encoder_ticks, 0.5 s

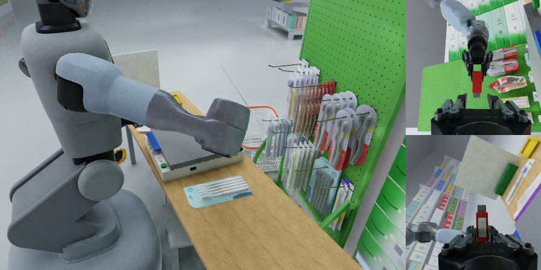R joints 17 47 -85 98 112 -24 -43, 299 92 649, -31 94 -17, 41 -3 -91, 22. L joints 96 -36 -2 -102 74 10 -67, 263 153 631, 69 -64 34, 41 -5 -91, 38. Camera -36 -909 1229, 38 75 -54, 89 -45 0
2243,2577,1082,3159,3324,1777,1555,22,3140,1643,2021,893,2885,2164,1280,38

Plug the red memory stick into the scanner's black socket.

2280,2545,1060,3160,3256,1749,1528,0,3291,1748,2033,867,2786,2121,1358,22
